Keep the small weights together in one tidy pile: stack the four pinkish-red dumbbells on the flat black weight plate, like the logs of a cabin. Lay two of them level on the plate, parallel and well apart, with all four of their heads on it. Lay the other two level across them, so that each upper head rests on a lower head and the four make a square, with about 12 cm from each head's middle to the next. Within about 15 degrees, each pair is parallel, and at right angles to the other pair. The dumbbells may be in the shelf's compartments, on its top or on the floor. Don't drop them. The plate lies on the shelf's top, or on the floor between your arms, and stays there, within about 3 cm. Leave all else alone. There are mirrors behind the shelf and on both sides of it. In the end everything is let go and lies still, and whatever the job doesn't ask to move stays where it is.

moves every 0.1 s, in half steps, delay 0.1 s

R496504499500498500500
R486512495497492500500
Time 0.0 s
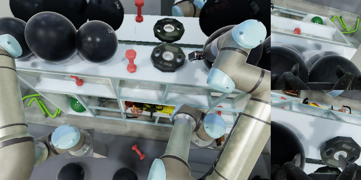C563 R573648368497589545400500494087 L348646379498588547400501494088

R471524487492484500500
R457538479487476499500
R444552469484470499500
R432560458482464499500
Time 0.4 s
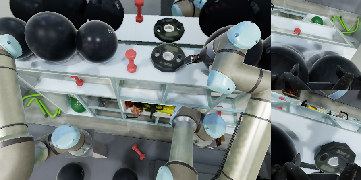C563 R567653366493592540401500483087 L348646379498588547400501494088

R426568447479458496500
R423574433476452494500
R426580421476448491500
R429580409476446488500
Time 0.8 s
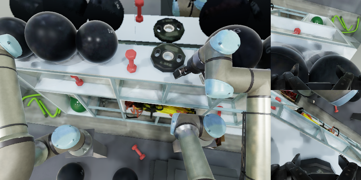C563 R554666355487596524410498457087 L348646379498588547400501494088

R439582398477444487500
R449580391477444484500
R461578389478444482500
R473574389481444479500
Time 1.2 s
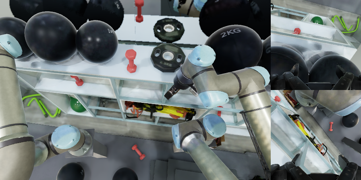C563 R543680337490599505430497428087 L348646379498588547400501494088

R486570393485446481500
R497562401487450482500
R505554411490456482500
R512546423491460483500
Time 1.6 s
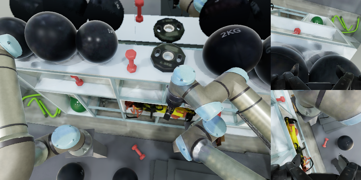C563 R540693317503600494458496410087 L348646379498588547400501494088

R514538439494468486500
R514528456495476490500
R509516473498486493500
R504508487498494496500
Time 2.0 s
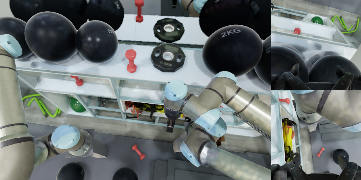C563 R542699307512599492476495403087 L348646379498588547400501494088

hold
hold
hold
hold
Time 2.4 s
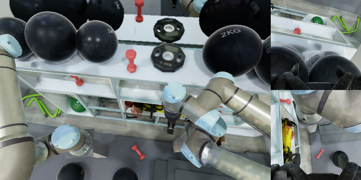C563 R542700306514599492477495403087 L348646379498588547400501494088

R500502497499498499500
R495510490496494496500
R492520479493490490500
R488532466490484485500
R489544454490480479500
R491554439488474475500
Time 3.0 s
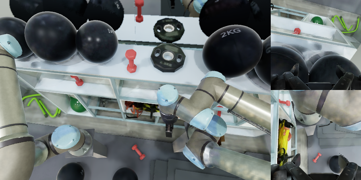C563 R541704301521597488484491402087 L348646379498588547400501494088

R498564426488470469500
R506574415489466462500
R520584406493462458500
R538590401497460456500
